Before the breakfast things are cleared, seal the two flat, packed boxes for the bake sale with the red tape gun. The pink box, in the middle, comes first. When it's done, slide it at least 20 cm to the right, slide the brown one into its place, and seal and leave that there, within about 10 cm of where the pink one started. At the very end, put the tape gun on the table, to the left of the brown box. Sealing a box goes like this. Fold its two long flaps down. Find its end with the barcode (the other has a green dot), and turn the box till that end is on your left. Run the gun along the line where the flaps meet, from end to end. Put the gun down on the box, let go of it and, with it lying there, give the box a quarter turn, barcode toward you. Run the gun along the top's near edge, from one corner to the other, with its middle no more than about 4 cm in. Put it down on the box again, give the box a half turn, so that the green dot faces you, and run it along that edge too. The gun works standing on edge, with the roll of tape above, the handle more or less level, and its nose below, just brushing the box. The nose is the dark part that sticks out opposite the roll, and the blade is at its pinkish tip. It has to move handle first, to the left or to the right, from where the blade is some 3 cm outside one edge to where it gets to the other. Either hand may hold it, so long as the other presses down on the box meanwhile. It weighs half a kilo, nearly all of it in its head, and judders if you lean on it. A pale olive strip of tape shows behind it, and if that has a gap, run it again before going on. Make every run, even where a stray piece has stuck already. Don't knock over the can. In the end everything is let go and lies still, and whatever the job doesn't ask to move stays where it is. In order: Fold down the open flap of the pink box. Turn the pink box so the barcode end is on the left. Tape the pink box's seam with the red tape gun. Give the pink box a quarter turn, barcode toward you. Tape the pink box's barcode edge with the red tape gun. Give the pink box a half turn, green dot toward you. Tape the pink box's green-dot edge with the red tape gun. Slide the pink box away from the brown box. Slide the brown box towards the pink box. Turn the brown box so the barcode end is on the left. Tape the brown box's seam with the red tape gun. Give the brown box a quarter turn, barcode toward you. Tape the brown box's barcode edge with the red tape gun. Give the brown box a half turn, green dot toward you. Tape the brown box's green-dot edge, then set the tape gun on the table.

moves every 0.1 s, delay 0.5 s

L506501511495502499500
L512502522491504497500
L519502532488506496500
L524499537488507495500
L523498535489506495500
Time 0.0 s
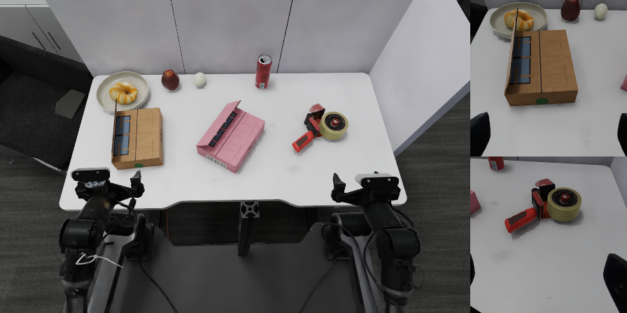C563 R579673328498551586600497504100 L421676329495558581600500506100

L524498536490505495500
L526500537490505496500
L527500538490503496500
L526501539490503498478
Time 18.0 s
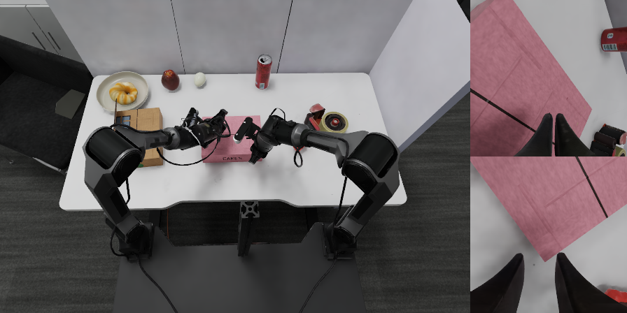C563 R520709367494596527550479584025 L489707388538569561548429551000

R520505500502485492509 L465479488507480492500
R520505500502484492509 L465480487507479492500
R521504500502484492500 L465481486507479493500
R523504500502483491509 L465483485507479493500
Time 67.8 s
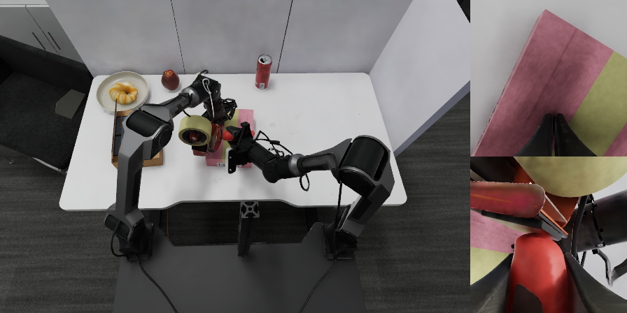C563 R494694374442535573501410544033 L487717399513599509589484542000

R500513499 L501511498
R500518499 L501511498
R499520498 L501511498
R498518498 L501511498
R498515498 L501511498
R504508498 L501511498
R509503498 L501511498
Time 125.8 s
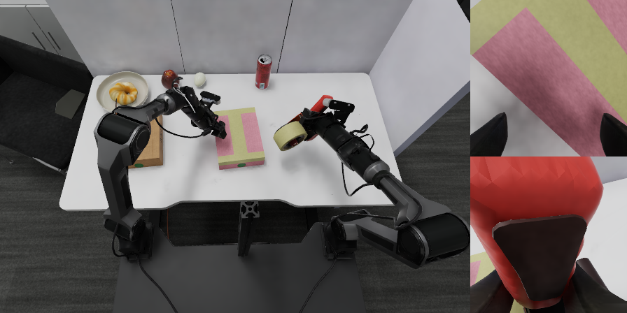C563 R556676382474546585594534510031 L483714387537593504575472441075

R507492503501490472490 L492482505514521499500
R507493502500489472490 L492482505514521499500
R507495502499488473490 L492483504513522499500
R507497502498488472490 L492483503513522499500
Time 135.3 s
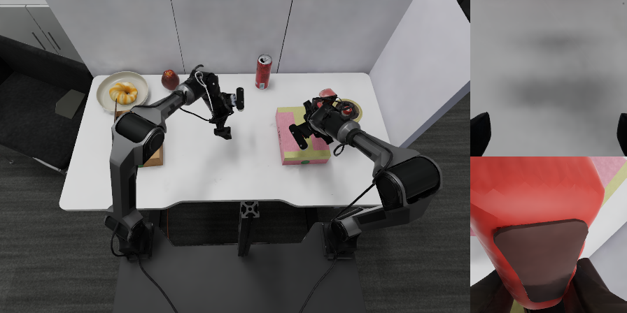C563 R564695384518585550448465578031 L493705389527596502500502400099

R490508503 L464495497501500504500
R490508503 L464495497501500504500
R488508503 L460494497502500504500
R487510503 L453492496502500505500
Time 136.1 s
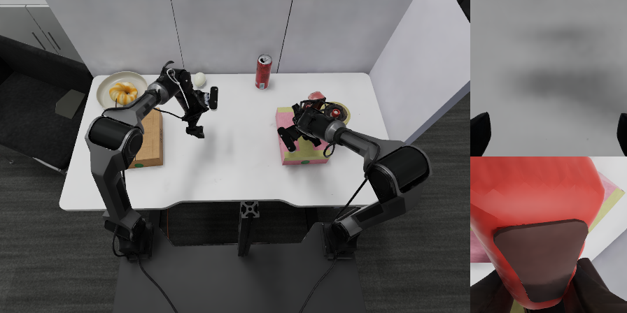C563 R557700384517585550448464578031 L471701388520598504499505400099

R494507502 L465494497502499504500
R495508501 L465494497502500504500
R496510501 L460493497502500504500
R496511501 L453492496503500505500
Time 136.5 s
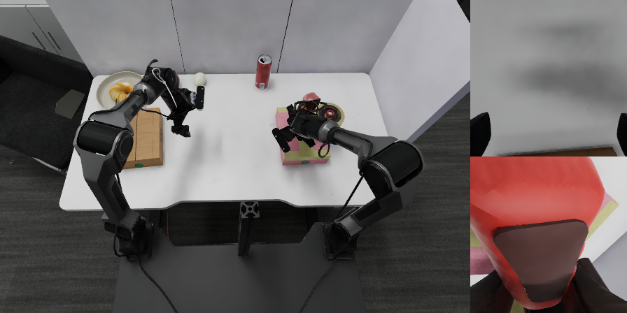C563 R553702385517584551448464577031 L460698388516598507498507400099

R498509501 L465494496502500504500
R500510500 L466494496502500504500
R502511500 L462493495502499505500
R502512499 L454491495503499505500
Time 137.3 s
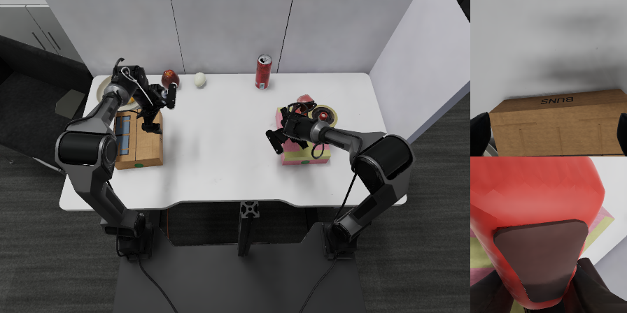C563 R549705386517584552449462577031 L437693388509599514497514401099

R505511497 L466495493501499504500
R505509497 L466497493501499504500
R506507497498501498490 L462497492500499505500
R506506497498501498490 L455496492500498505500
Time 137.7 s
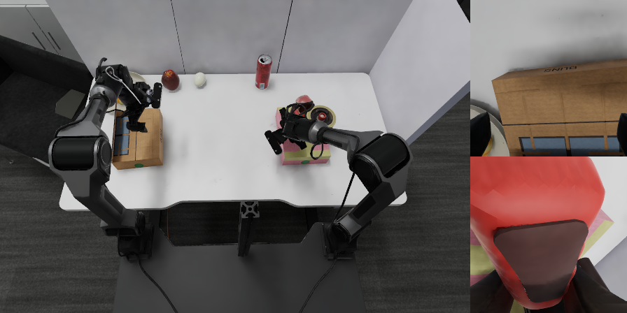C563 R548707386516584552449462577031 L426690388504598518497518402099

R506506496498501497490 L466497493500499504500
R506506496498501497490 L467501494499498503500
R505505497499501497490 L462506495498497502500
R505503498 L456509495497497502500
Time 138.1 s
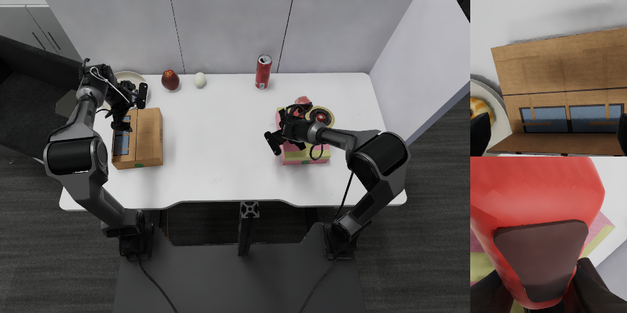C563 R547708386515584553449461576031 L415689387500598520497520402099

R504502499 L458519496495496500500
R503501499 L463528497493495497500
R502500499 L467532498492495496500
L479523499495496496500
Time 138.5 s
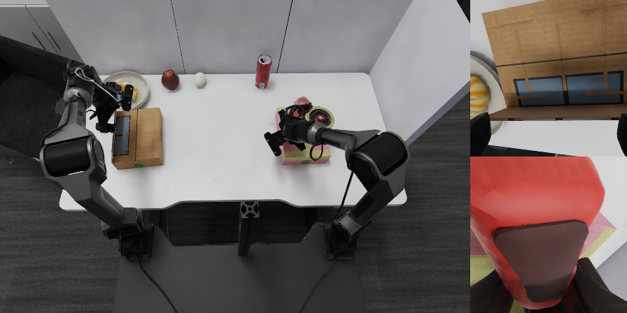C563 R547709386515584552448462576031 L404688386496598520498520402099

L487522500496496496500
L491522500496496495500
L491524500496496495500
L491522500496496495500
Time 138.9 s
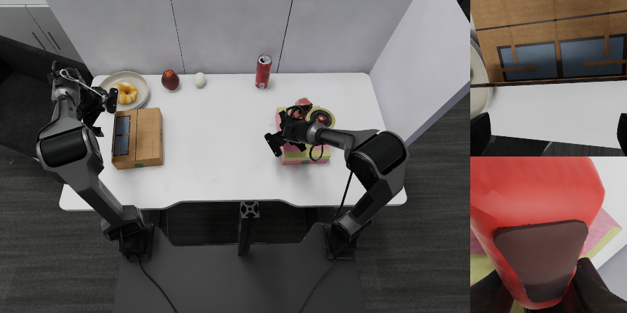C563 R548710386517584552448463577031 L391695385495599514502514401099

L493516500497497496500
L494513500498497497500
L496511499498497497500
L497511499498497497500
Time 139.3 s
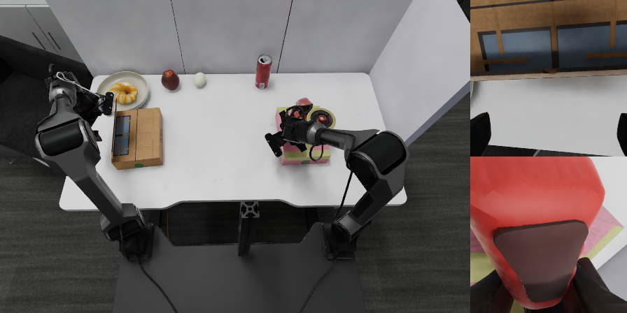C563 R549710386517584552448463577031 L386702385499600508505508400099

L497510499499497497500
L497510498499497497500
L497510498499497497500
L497508499499498498500
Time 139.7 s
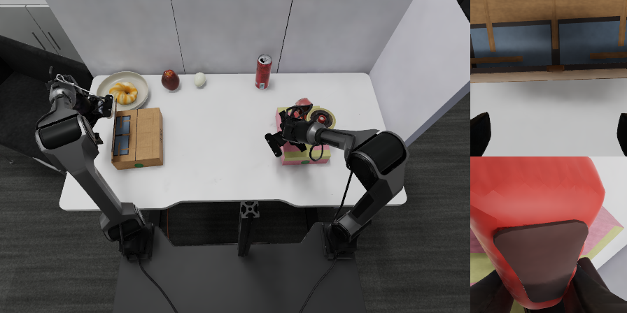C563 R549710386517584552448463577031 L385708386503600504508504400099

L497505499
L497503499
L497502499
L497501499
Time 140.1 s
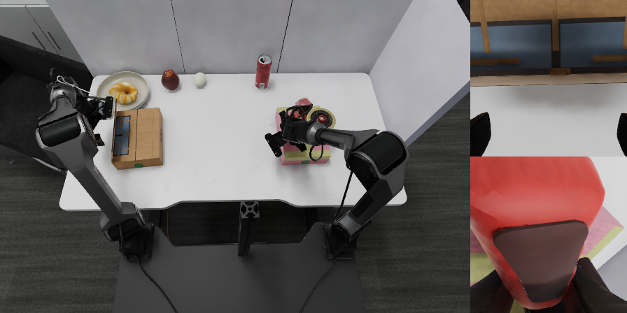C563 R549710386517584552448463577031 L385711386505600502509502400099

L497501499
L497501499
L498501500
hold
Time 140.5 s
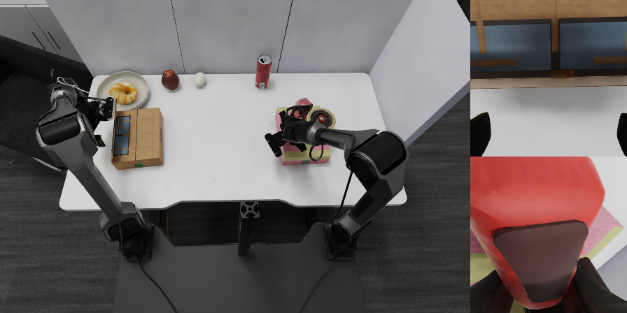C563 R549710386517584552448463577031 L385712386506600501510500400099

hold
hold
hold
R500507499 L499509500
R501514499501501500490 L499517500
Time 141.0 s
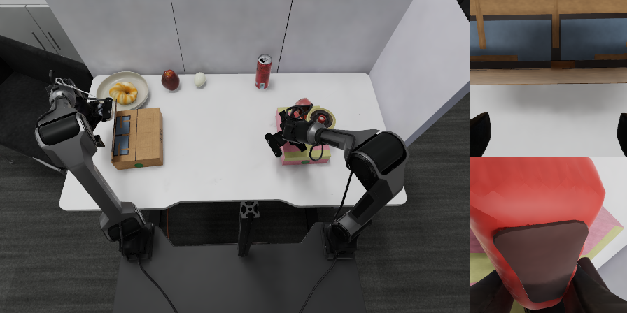C563 R549710386517584552448463577031 L384713385507600501511501401099

R500518499 L502525499
R497519500 L505529498
R496511501 L512523498
R496504501 L517517499
R496502500500498501522 L522509499499500498500
R496502500500499501522 L525505499
R495495497500499501517 L529502499500500497500
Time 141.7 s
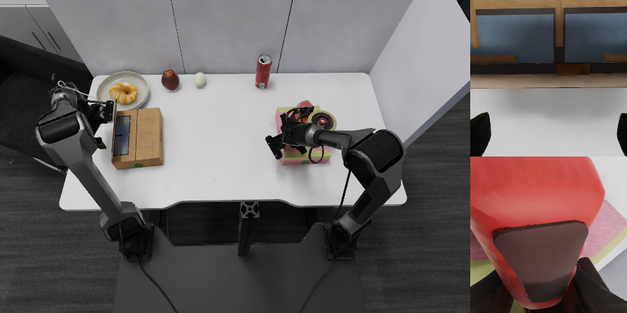C563 R550713385520583552449463578031 L384718386507600502511501401099

R495491491 L533500498500501496500
R495485485 L542499498500501495500
R494483481497502502500 L548499498500501494500
R493479480497503502500 L551499498500501494500
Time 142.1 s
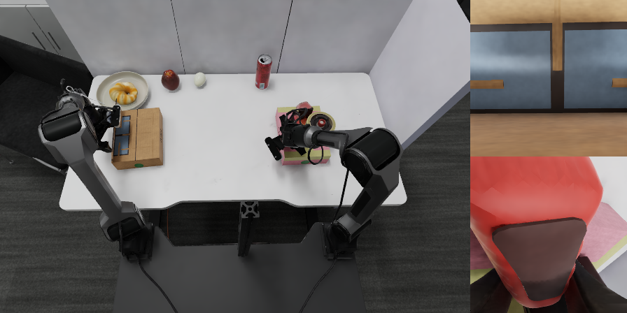C563 R550714386519582553448462577042 L388723386507600502511501401099

R493477480497503503500 L552498497500501494500
R495483482496503503500 L542498497500501495500
R497483485495504503500 L541498497500501495500
R497479486495505503500 L544498497500501494500
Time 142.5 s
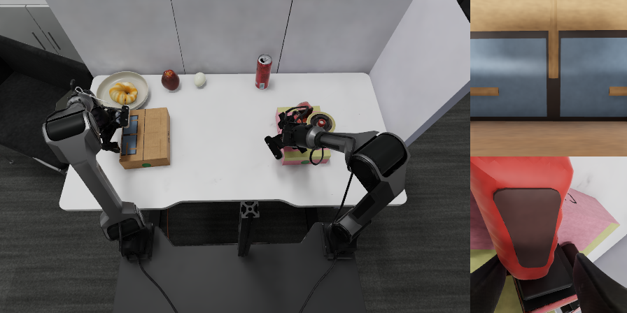C563 R549708384519581556446461574051 L397724386510599503510501401099

R497482488495505503500 L540498497499501495500
R493484492493506505500 L542498496499500495500
R490486495491507506500 L544497496500500494500
R489490496491506506500 L539497496500500495500
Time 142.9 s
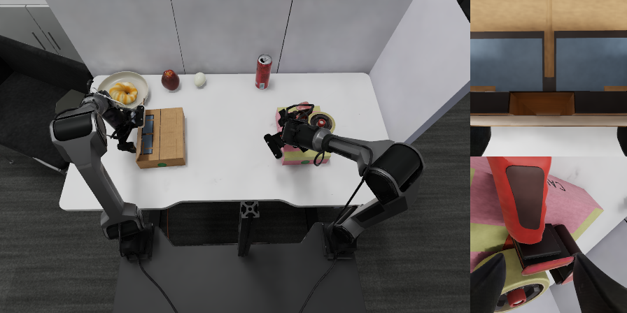C563 R547698380519580556447460575051 L411724386516599503509502400099

R485501503490506507500 L542497496500501495500
R482511509488506508500 L544497496500501495500
R483516510489506507500 L539498496499501495500
R483518511489506509500 L541498495499501495500
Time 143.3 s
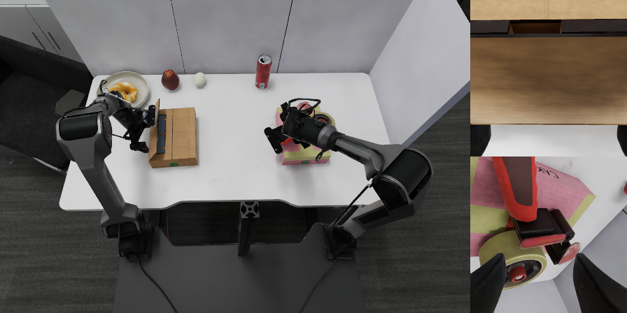C563 R546688379520582554451461578051 L422724386521598503508501400099

R482518513490506511500 L544498495499501494500
R484517511491505510500 L539498495499500495500
R483518512492505510500 L541499495499500495500
R481520513492505511500 L543499495499500495500
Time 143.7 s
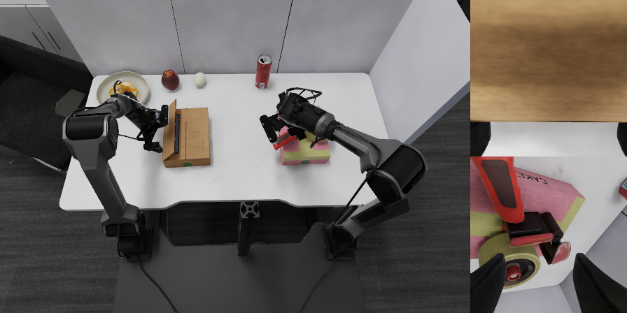C563 R542684381518586547458464583051 L434724386525597504507502400099

R483520511493504510500 L538500495499501495500
R485521510494503509500 L538501494499501495500
R485520509495502508500 L536501495499501496500
R486518509497502507500 L532500496499500496500
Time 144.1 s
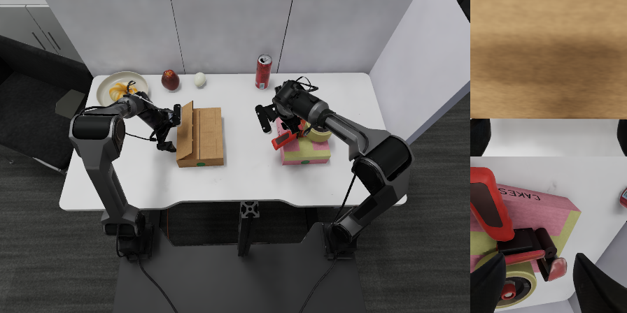C563 R538686386513591540465466587051 L446723386530595504506502400099

R488515507498502506500 L529500496498500496500
R490513504498502505500 L526499497499500497500
R492511503498502505500 L523499498
R492511502498501505500 L520499498499501498500
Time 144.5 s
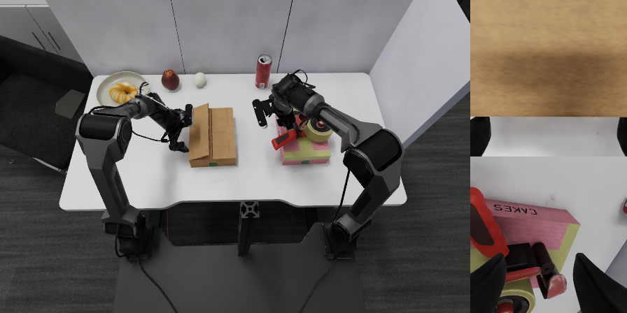C563 R535689389509594534470470590051 L458723386535594504505503400099

R492511502498501504500 L517499498
R492511502498501504500 L515499498499501498500
R494508501498501503500 L515499497
R497505501 L515499497500500498500
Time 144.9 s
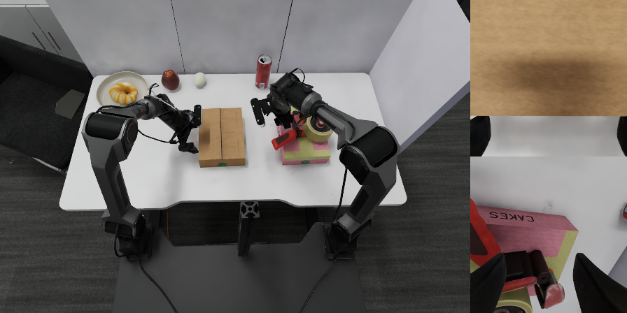C563 R534691391507594534471470591051 L465723385538593503505502400099

R499502500 L515499497
L512499497
L509500497
L506500497
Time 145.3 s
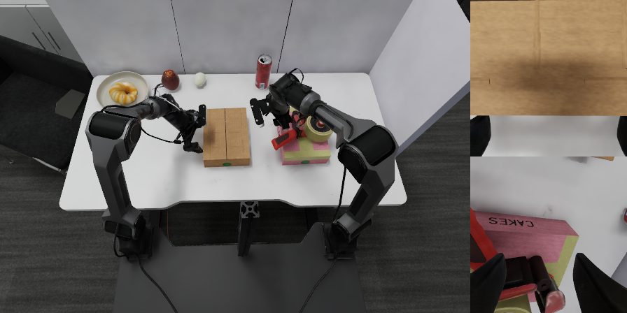C563 R533693391505594532472470591051 L469723386539592503505502400099

L506500497
L506500497
L505500497
L504500498
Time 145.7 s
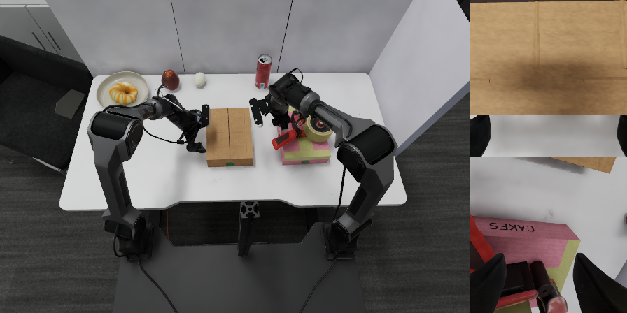C563 R532693391504595532473471592051 L472723386540592504505502400099

L503500498
L502500499
hold
hold
hold
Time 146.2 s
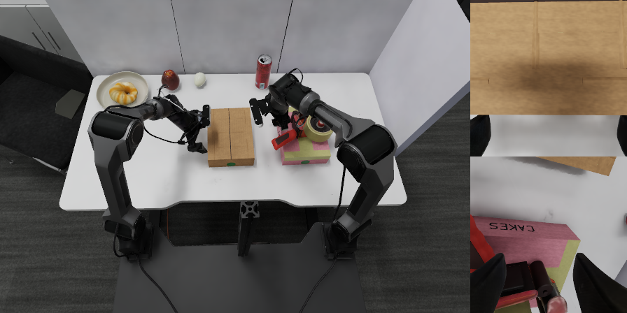C563 R532693391504595532473471592051 L473723385540592504505502400099

R498503503499501501500 L493489499
R496505505498503502500 L487479499
R494507507497504503500 L484473497497495501500
R494508508496504503500 L481471497496490503500
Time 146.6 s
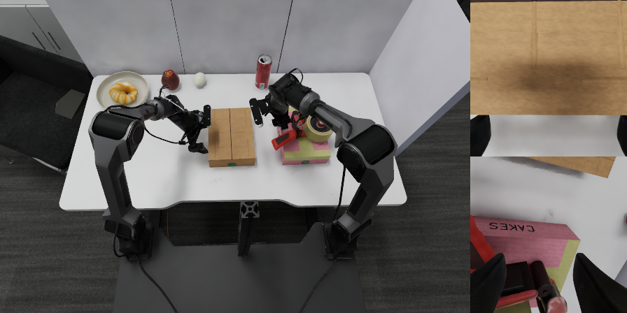C563 R532693391504595532473471592051 L473723385540591504505502400099

R494509509495505504500 L485479496495485505500
R493511509494505503500 L489486494494481506500
R493512510493506503489 L492491494493479506500
R492513510492506503489 L495494492493479506500
R493513510492506503479 L496495491493479507479
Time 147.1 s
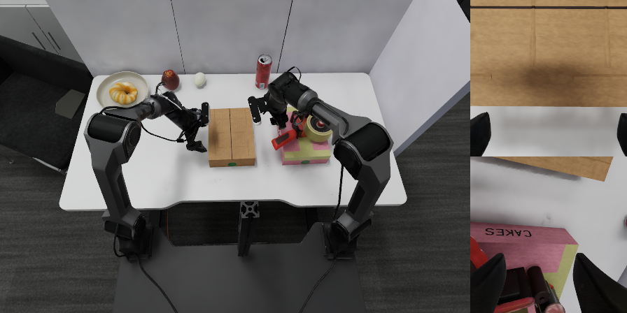C563 R531695393502595530475472593051 L472718384541591502507499400099

R492513510492505503484 L495495490493479507479
R492513510492505503478 L495495490493479507473
R492512509492505503485 L494495490493479507482
R492512508492506504488 L495496490494479507475
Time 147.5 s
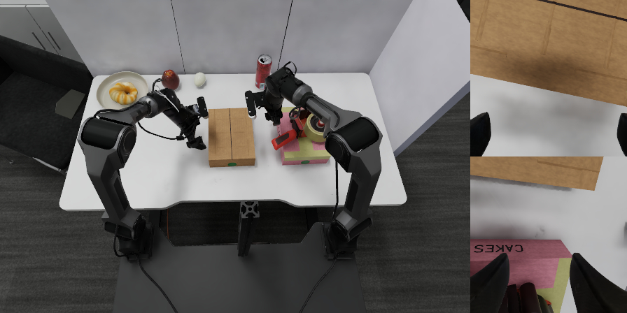C563 R527698398499597526482475595044 L470713383535594504528493404099

R493512507493506504494 L495496491495479507482
R493512506494506505494 L495496492495479507475
R493512505494506505500 L495496491495479508483
R495512503495505504500 L495496492495479508476
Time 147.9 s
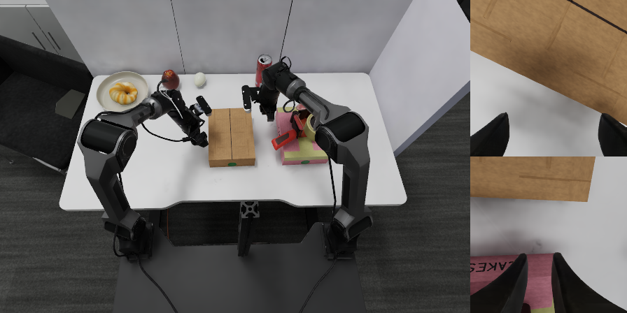C563 R524703403497598519489481598015 L470712380528596503551488415065

R497512501495504503500 L496494493496478508483
R499512499495503501500 L497493494497478507481
R500511498496502500500 L497493494497478507488
R500507497497501499500 L496493494497479507500
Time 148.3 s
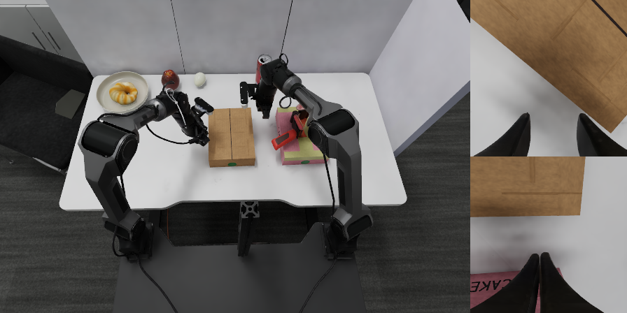C563 R521707407492599513495486599000 L471712377521598502570486430031

R501503497 L496494495498479507500
R500501497 L495498497499484506500
R501500497 L495502499500489504500
R501500496 L495504501500493503500
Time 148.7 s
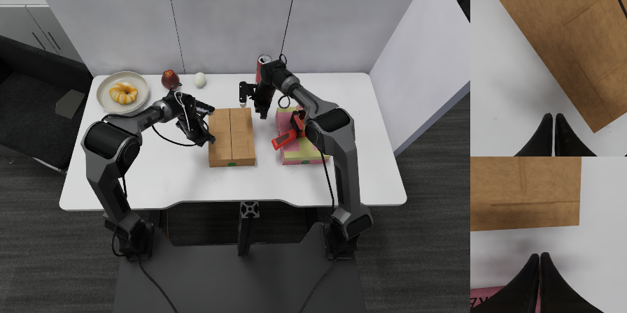C563 R520711408490599510499490599000 L471712373512599499586489451000

R501500496 L495507501500495503500
R501500497 L495507501500496503500
R500500498 L495505501501498503500
L494503501
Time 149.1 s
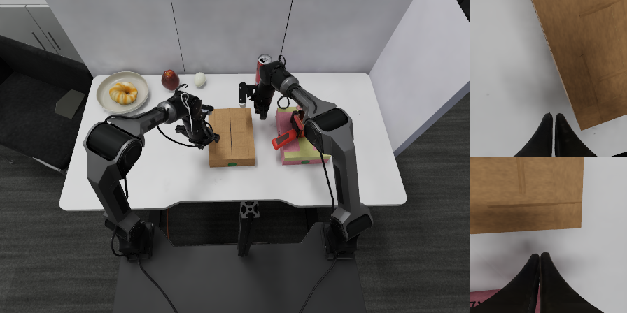C563 R520713408490599509499491600000 L472711371507600497595493471000

L494502502
L494502502
L494502502
L495501502
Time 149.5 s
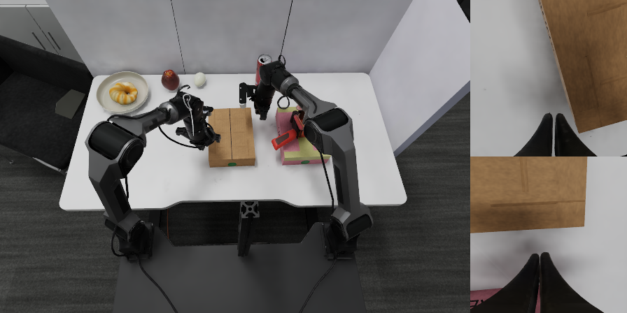C563 R520713407491599508500492600000 L472712370505600496597494477000

L497501502
L498500501
hold
hold
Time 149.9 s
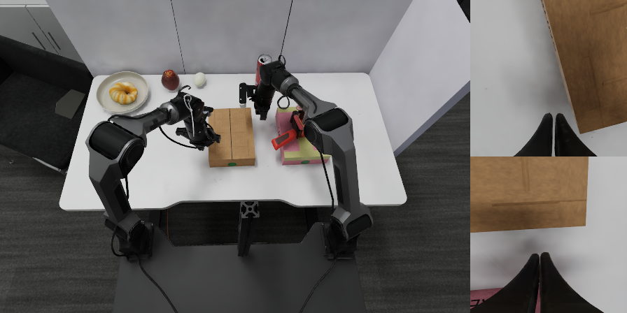C563 R520713407491599508500492600000 L471712370504600496597495477000

hold
hold
R500505500499506501500 L499506501500502500500
R501511500498513502500 L499513501501504501500
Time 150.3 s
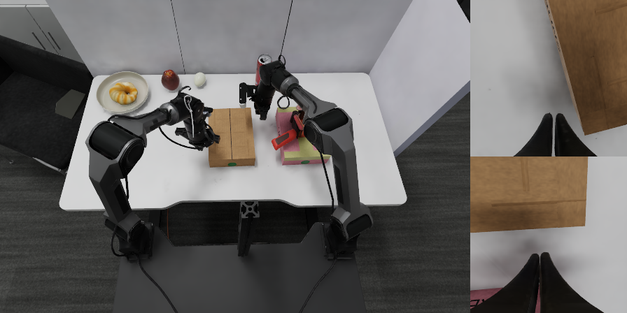C563 R520713407491599508500492600000 L471713370503600497597496476000

R501517500497517502500 L498519501501505502500
R502523499496519502500 L498524500501506503500
R500525501497518502500 L502524500501506503500
R498526502497517502500 L506523500500506502500
R492518502499512502500 L512515500500505501500
R487510501500507501500 L515507499500503500500
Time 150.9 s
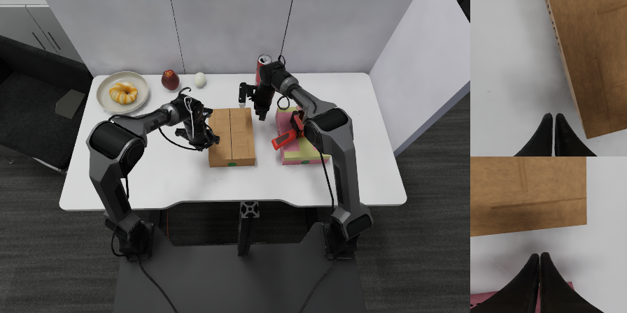C563 R520714407491599506507494600000 L470715371503600498597497475000

R486504506502505501500 L517502495
R486500511504505501500 L518499493501503499500
R486500516505507502500 L522499490501504498500
R483501518505509503500 L527500487501505498500
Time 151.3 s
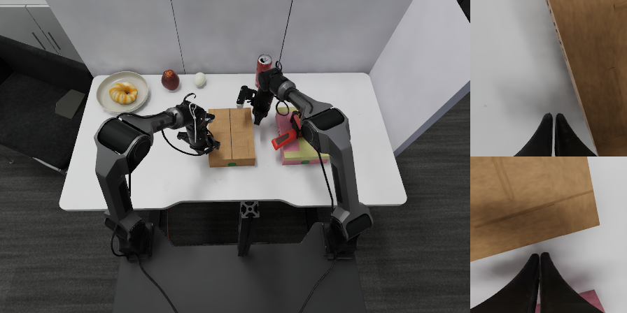C563 R520721406491600503526499596000 L470722371500600498596500471000

R475501519505511505500 L535500484500506497500
R469502520504513508500 L540500483499507497500
R462501517503514511500 L542499486499507497500
R457502512501514514500 L543499488498507498500
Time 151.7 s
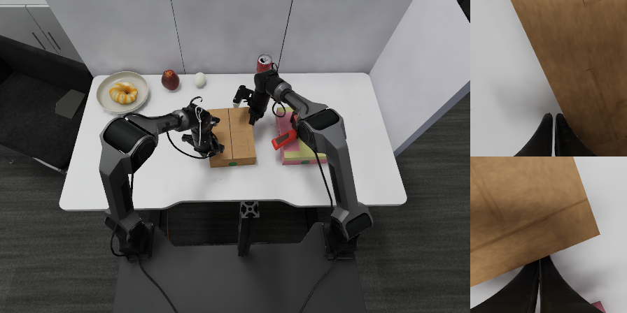C563 R517723408490599505534499594000 L474723369499600498595500468000

R453502506498513516500 L541499490498506498500
R450501503497511517500 L540499493498505498500
R450501497494510519500 L539499495499504496500
R451501491492509520500 L539498497500503496500
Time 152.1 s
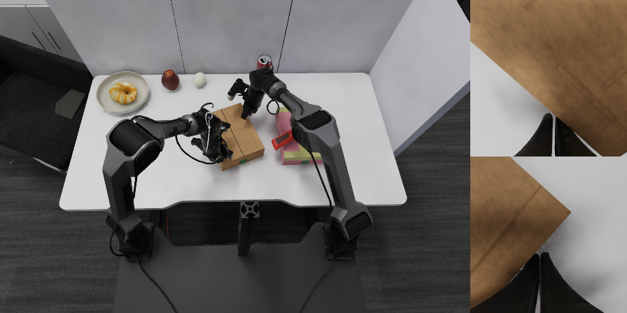C563 R511723415487598512547496588000 L483723365500600499592500461000

R454501484490507520500 L537498500501501494500
R457502481490506518500 L534498502502500493500
R465503482491503514500 L526497503502500494500
R471506481491502511500 L523497505503499493500
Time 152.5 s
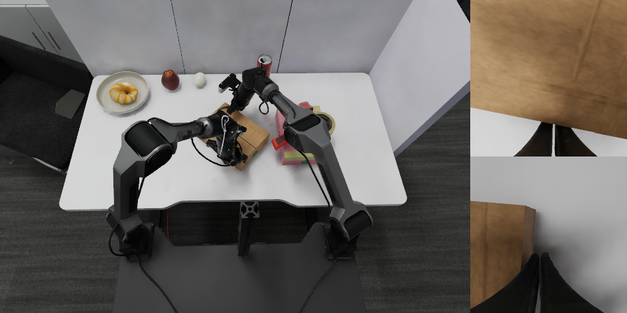C563 R498724419473595514561506579000 L495723362501600497589498454000

R476508481492500509500 L521498505503499493500
R480510481493500507500 L519499505503499493500
R482511482493499506500 L517498505502499494500
R487511483495498503500 L514498504502499495500
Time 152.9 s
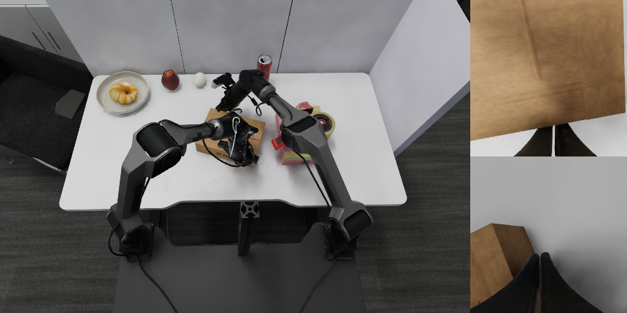C563 R485722416455589510565525572000 L504723362505600498588495453000

R488510484496497502500 L512498504502499496500
R489511483496497502500 L512499504502499496500
R488511482495496502500 L512499504502498495500
R488511481495496502500 L512498505502498495500
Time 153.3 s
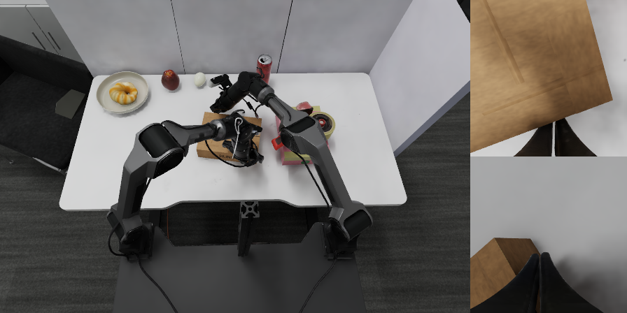C563 R479722414445583506564537567000 L509723363510600500588492453000

R489511482495496501500 L511498504502499495500
R492512484496497500500 L508499503501499497500
R494512486497497499500 L507499502
R496513487497497498500 L505500501
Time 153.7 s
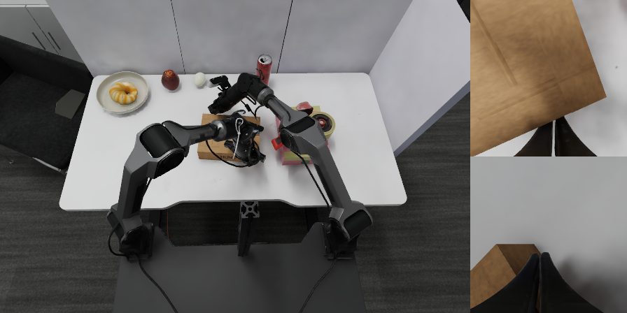C563 R477721413441581505563542565000 L510723363512599502588490454000

R497513487497496498500 L505500501
R496512487498496498500 L505499501
R497513487498496498500 L505499501
R497512488497497498500 L504499501
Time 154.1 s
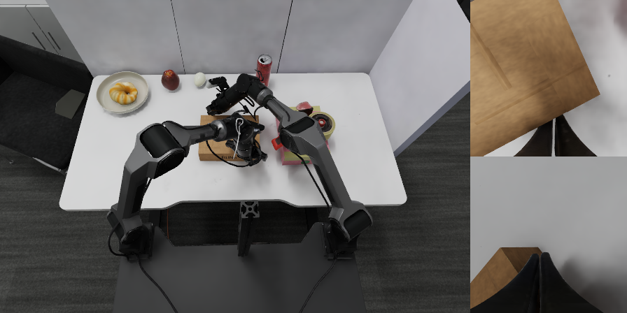C563 R475721411438579503562546564000 L512723364515599504588488455000

R498511490497498498500 L503499501
R499510491497498498500 L501500500
R500510492498498498500
R501509493498499498500
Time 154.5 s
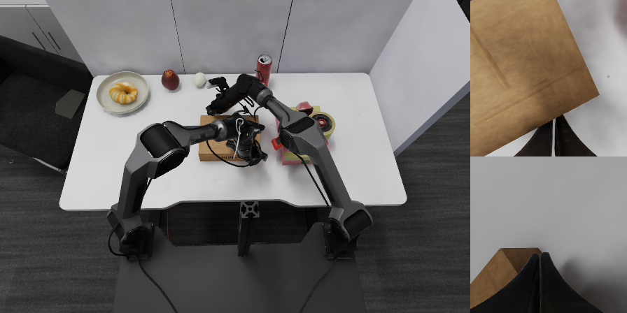C563 R474721411438579503561546565000 L513723364516599504588488455000

R501509494498499498500
R501509494498498498500
R501508494498498498500
R501509495498498498500
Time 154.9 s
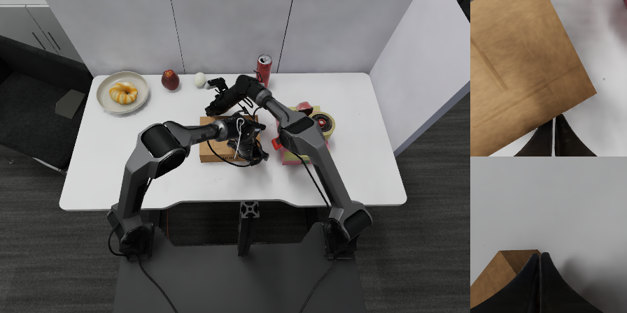C563 R474721410438578502560546565000 L514723365516599504588487455000

R501508495
R501507495
R501507495
R501508495
